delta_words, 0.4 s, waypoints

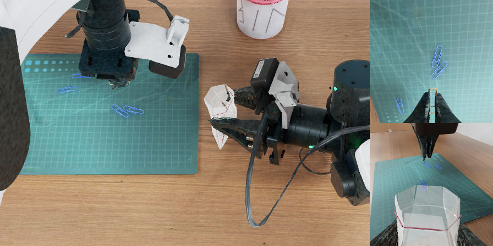R 37 645 390, -92 19 35, 36 2 93, 48. L -113 634 441, 1 100 1, -8 1 -100, 7. Camera 715, -3 87 50, 100 3 0

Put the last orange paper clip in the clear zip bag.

R right 0 tipaway 0 close 5 L right 50 up 44 near 9 tipnear 7 ccw 31 tipright 10 close 4
